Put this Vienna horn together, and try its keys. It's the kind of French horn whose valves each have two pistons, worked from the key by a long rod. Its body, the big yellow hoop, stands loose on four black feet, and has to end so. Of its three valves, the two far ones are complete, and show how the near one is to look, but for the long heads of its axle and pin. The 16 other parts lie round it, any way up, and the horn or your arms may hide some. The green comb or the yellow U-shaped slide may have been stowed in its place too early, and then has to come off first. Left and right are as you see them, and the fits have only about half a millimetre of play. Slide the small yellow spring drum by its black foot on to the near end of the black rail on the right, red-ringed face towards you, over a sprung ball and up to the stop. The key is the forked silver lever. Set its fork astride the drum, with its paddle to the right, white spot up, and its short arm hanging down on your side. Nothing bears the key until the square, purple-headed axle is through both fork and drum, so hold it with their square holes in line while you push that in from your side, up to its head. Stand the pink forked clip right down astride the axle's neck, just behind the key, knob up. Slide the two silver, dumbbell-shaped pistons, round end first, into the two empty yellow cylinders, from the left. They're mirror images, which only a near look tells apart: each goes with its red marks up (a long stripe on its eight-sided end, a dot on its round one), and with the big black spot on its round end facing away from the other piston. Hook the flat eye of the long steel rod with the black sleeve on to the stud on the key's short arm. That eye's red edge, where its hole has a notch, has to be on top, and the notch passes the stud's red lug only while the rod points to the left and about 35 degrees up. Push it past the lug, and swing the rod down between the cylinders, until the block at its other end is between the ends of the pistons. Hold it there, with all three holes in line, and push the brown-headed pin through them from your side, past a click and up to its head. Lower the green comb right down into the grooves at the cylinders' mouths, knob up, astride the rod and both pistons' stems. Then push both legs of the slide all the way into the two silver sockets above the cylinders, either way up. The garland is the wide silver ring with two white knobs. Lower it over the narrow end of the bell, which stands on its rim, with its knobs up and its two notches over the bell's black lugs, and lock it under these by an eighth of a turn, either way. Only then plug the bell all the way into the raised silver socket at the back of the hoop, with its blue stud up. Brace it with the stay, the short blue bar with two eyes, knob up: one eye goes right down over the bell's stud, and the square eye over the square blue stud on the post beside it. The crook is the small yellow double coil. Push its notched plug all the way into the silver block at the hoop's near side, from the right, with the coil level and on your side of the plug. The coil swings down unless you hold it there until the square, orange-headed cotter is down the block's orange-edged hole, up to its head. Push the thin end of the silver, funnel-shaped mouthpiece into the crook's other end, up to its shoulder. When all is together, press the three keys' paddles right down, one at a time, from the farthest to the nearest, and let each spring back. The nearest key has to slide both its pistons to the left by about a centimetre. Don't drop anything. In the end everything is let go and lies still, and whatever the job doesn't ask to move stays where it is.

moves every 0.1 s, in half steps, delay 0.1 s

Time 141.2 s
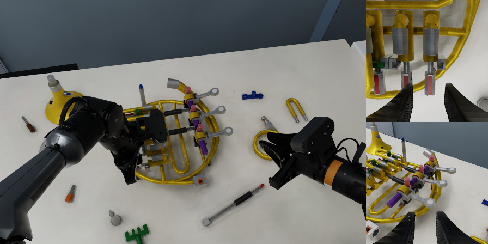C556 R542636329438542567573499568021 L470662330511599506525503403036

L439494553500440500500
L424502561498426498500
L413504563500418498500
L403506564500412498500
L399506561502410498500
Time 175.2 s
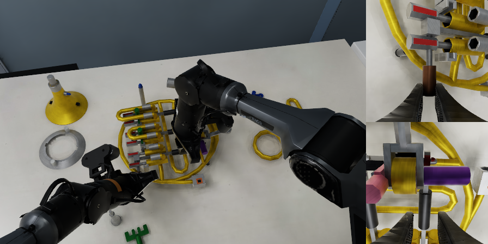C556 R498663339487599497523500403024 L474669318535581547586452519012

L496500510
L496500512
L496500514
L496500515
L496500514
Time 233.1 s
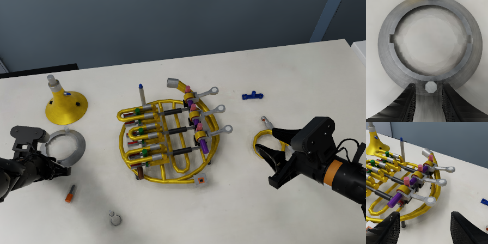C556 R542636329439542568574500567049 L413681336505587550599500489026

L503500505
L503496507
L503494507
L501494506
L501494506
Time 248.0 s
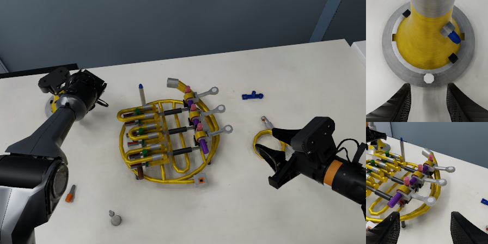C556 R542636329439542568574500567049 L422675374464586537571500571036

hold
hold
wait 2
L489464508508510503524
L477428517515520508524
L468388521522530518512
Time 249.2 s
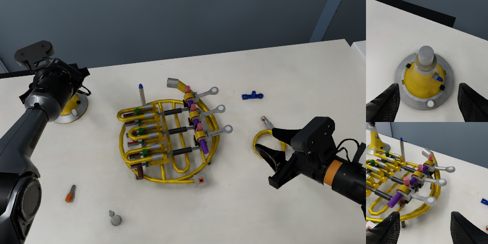C556 R542636329439542568574500567049 L416650378465573559585498552060

L482536527501506506500
L489530519
L492512511
L494500511
L494500511
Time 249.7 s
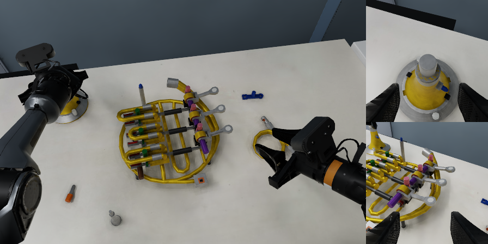C556 R542636329439542568574500567049 L414655381465572560587501549060

L492500511
L494500509
L495500505
hold
hold
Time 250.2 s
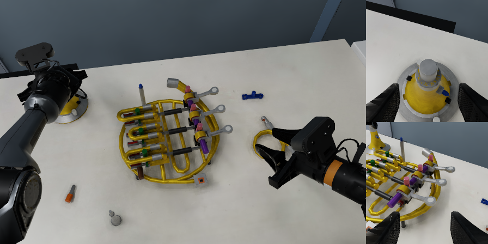C556 R542636329439542568574500567049 L413655382465571561587501549060

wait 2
L497510508
L494518513
L494518511
L493518509
L494514509
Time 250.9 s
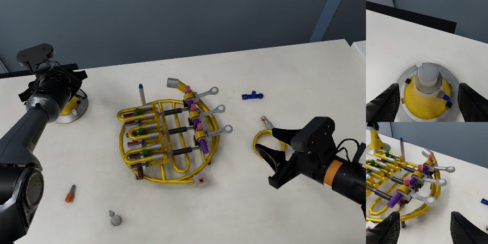C556 R542636329439542568574500567049 L412657384465571561587501549060

L494512511502500498500
L494510511
L494510511502500500485
L494510511502500500485
L496510510500500500492
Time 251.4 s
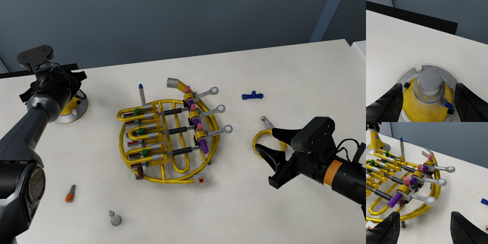C556 R542636329439542568574500567049 L411660386465571562587500549050

L497506506
hold
hold
hold
L502500498500500500482
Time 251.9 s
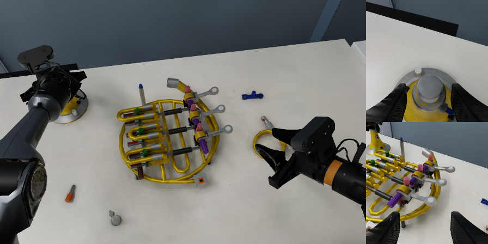C556 R542636329439542568574500567049 L410661387465570562587500549045

L500500498500500500482
L500502498500500500491
hold
hold
hold
L502502498500500500470
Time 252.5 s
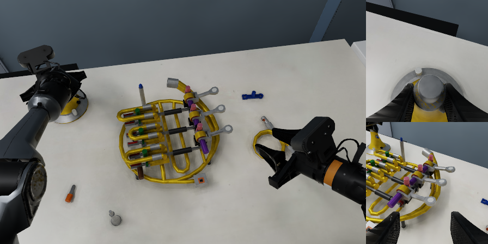C556 R542636329439542568574500567049 L410661387465570562587500549030

L502500498500500500470
L500502498500500500471
hold
hold
hold
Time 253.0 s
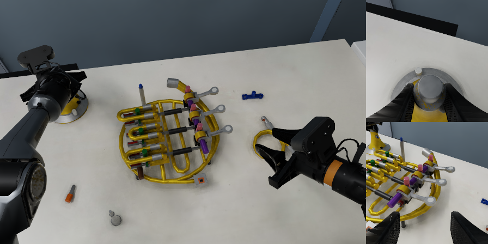C556 R542636329439542568574500567049 L410661387465570562587500549030

hold
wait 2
R519500511500508500500 L500480500
R537500520500516500500 L502458500
R570500533500528498500 L511422496502502500490
R592500543500538498500 L523386494506504501490
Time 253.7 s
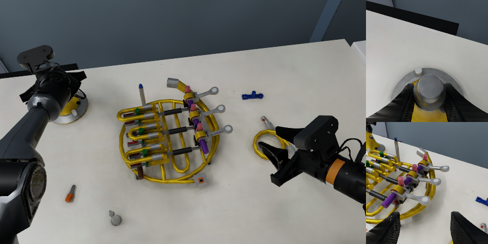C556 R545636331443542571578500563049 L410660386465571561587500549030

R613502542500546498500 L546358491510512502490
R624502538500550500500 L572338493512520500490
R631502531498550500500 L595340491512528498490
R630502522498550500500 L606352484510534498490
R616502512500544500500 L615372478507538497490
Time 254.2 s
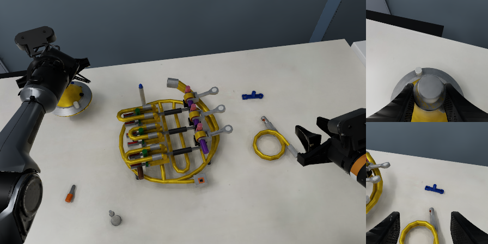C556 R569636339469542585594500534049 L420643382471573562591501542030

R601500504500538498500 L618384472507542497490
R564500502500524498500 L622394469505544497490
R532500501500512498500 L625398467507548497490
R512500500 L625404463507550497490
R508500499 L628410461509552497490
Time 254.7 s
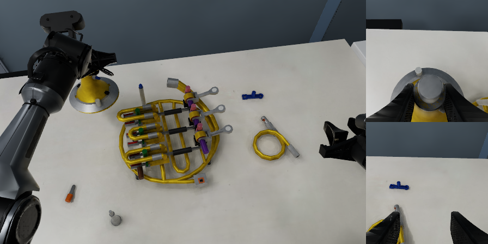C556 R583637340486542590599500516049 L443630375490577563599500516030

R508500499 L626416459509552497490
R506500501 L624422457511552496490
R504500501 L621430454511552496490
L619434454511552496490
L617442452511552496490
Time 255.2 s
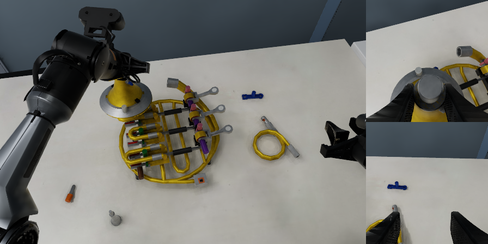C556 R584637340487542590599499515049 L467622366512578561598498482030

L616448447511552494490
L616452445511552494490
L616452443513552492490
L616454443514552490490
L614454443516552490490
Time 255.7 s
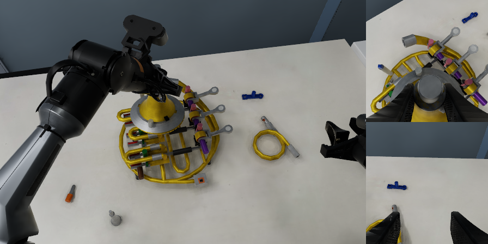C556 R584637340487542590599499515049 L488622354532580551587497451030

L615458441516550488490
L615462439518550487490
L615466437519550485490
L615470435519550485490
L616478431517550482490
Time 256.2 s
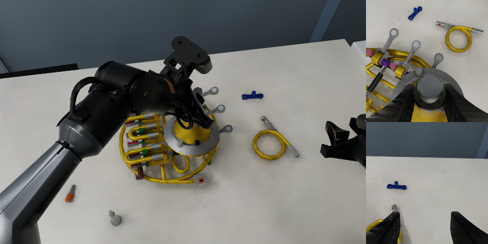C556 R584637340487542590599499515049 L508625341549578538565495424030

L614484429517550482490
L613494427517546482490
L608502428517544480490
L601520435515538482490
L594534440515532484490
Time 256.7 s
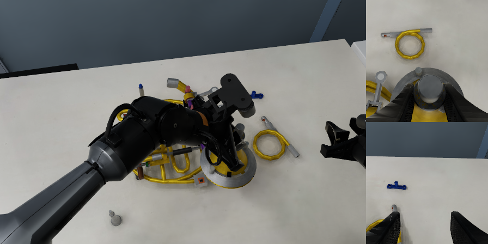C556 R584637340487542590599499515049 L528633325563575521536496407030

L581552450512524488490
L569566458512518490490
L548570479509510491490
L533570495509504491490
L523550508509500491490
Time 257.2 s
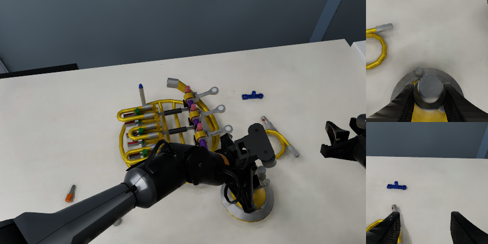C556 R584637340487542590599499515049 L539653313566574511520497402030

L520530515510498489490
L518500515510498489490
L516486513507498491490
L513484508505498495490
L513484506503498494490
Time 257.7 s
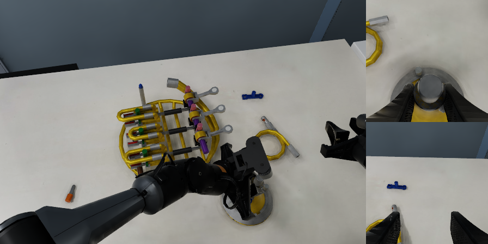C556 R584637340487542590599499515049 L540661313568572513520500402030

L513484506503498494490
L511484508503498494490
L511484506
L509484506
L507486505
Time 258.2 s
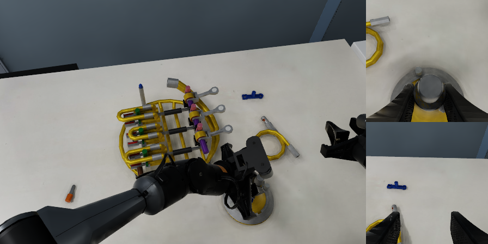C556 R584637340487542590599499515049 L541661314568572514521499402030

L505486505
L506488503
L504490503
L502492502
L500494500
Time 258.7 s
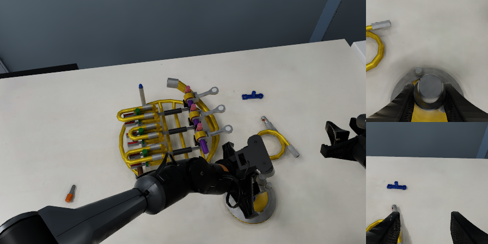C556 R584637340487542590599499515049 L542660314569571514521500402030

L500496500
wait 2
L500502500
L502508498
L502510498500500502490
L500514498
L498514498
L498514498
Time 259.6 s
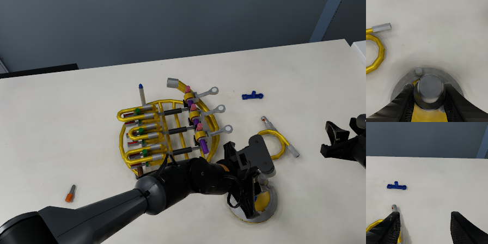C556 R584637340487542590599499515049 L543660314569570515521500402030

L498512500
L498512500
L498512500
L498512500
L498510500
L498506500
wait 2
